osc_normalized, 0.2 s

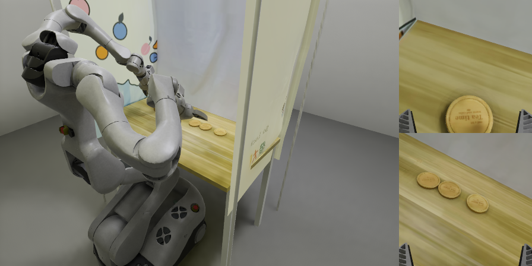R 392 -240 207, 73 13 -67, 39 -88 25, 119. L 629 263 108, 55 20 -81, 35 -94 0, 114. Camera -397 -884 766, 67 52 -53, 61 -79 1

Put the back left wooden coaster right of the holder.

[0.159, 0.081, -0.063, 0.132, 0.044, 0.053, -0.98, 0.000, 0.000, 0.000, 0.000, 0.000, 0.000, -0.93]
